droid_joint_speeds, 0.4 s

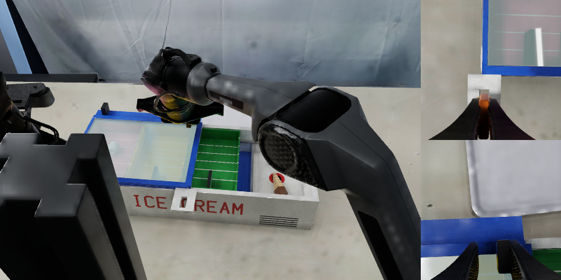R joints 45 132 -112 -30 55 63, 452 23 111, 56 -5 -82, -7 -100 1, 25. L joints -16 77 -49 3 52 -12, 266 237 144, 30 -3 -95, -7 -100 1, 8. Camera -157 -48 592, 75 2 -66, 3 -100 0

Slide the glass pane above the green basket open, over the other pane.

[0.01, 0.02, -0.03, -0.02, 0.03, 0.00, 0.76, 0.01, 0.03, 0.09, 0.00, -0.12, 0.00, 1.00]
